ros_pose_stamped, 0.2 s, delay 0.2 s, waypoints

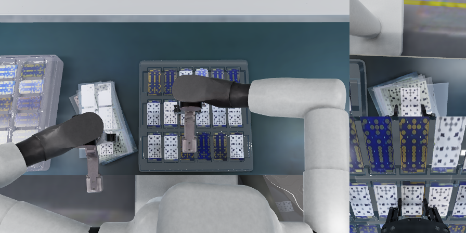R 346 13 25, 0 0 -100, 0 100 0, 43. L 249 282 44, 0 0 -100, -8 100 0, 49. Camera 131 55 1137, 18 0 -98, 0 -100 0
right_pose: {position: {x: 0.3462, y: 0.0134, z: 0.0249}, orientation: {x: -0.001, y: -1.000, z: -0.001, w: 0.002}}
right_gripper: {position: 0.0433}
left_pose: {position: {x: 0.2489, y: 0.2820, z: 0.0444}, orientation: {x: 0.038, y: -0.999, z: -0.002, w: 0.002}}
left_gripper: {position: 0.0491}

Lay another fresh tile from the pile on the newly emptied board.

right_pose: {position: {x: 0.3464, y: 0.0134, z: 0.0276}, orientation: {x: 0.001, y: -1.000, z: -0.001, w: 0.002}}
right_gripper: {position: 0.0370}
left_pose: {position: {x: 0.2489, y: 0.2827, z: 0.0418}, orientation: {x: 0.032, y: -0.999, z: 0.001, w: 0.001}}
left_gripper: {position: 0.0484}
